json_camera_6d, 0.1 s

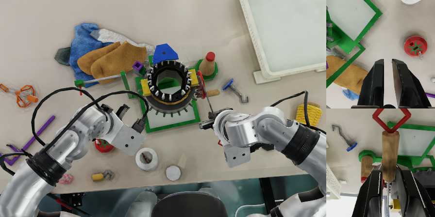R 121 27 760, -12 -7 99, -94 32 -9, 13. L -107 38 776, 16 9 98, -57 82 2, 10. Camera 927, 0 -26 -96
{"right": {"position": [0.121, 0.027, 0.760], "rotation": [0.314, 0.943, 0.106, -0.942, 0.324, -0.087], "gripper": 0.013}, "left": {"position": [-0.107, 0.038, 0.776], "rotation": [0.807, 0.561, -0.183, -0.567, 0.823, 0.023], "gripper": 0.010}}

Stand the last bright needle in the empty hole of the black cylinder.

{"right": {"position": [0.122, 0.029, 0.761], "rotation": [0.324, 0.941, 0.095, -0.939, 0.332, -0.088], "gripper": 0.000}, "left": {"position": [-0.121, 0.049, 0.791], "rotation": [0.887, 0.394, -0.240, -0.415, 0.909, -0.041], "gripper": 0.009}}
